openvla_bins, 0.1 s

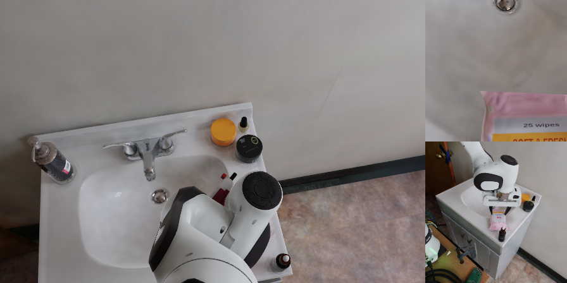R 41 208 898, -12 38 92, 62 -69 37, 74. Camera 949, 0 -45 -89

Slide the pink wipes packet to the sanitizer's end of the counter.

118 135 124 128 137 146 203
